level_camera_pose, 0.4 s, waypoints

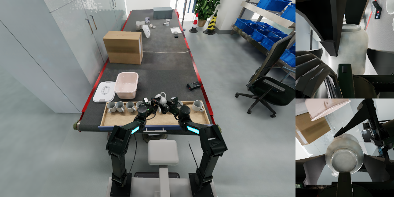R 88 693 532, -74 -4 67, -60 -41 -69, 76. L 67 690 544, 68 0 74, -9 99 9, 87. Camera 959, -2 77 64, 100 3 0
R522673383426496567440459431076 L517672386568500574491599509087

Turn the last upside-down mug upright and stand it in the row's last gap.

R522673383426496567440459431034 L517673387567499574491599509046
